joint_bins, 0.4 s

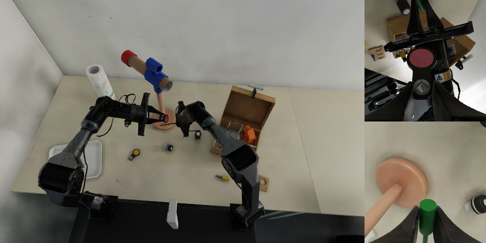R joints 37 115 -93 10 51 105, 382 -1 138, 24 31 -92, -93 -22 -31, 15. L joints -10 88 -70 -60 65 -60, 316 70 295, 19 -82 -54, 90 -7 43, 19. Camera -97 -41 1021, 48 2 -88, 6 -100 1

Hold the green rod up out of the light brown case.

128 128 128 128 128 128 0 137 129 146 133 108 126 0
